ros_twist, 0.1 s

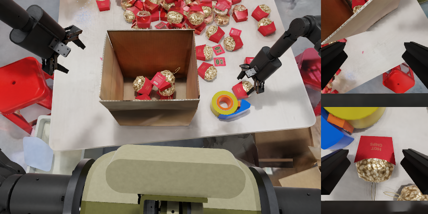R 482 -321 64, -14 20 -97, 91 42 -5, 72. L 389 306 390, 19 -12 -97, -83 51 -23, 76. Camera 22 10 978, 35 4 -94, 5 -100 -2

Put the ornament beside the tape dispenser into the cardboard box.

right_twist: {linear: {x: -0.004, y: 0.009, z: -0.009}, angular: {x: 0.00, y: 0.00, z: 0.00}}
right_gripper: {position: 0.078}
left_twist: {linear: {x: 0.000, y: 0.000, z: 0.000}, angular: {x: 0.00, y: 0.00, z: 0.00}}
left_gripper: {position: 0.078}
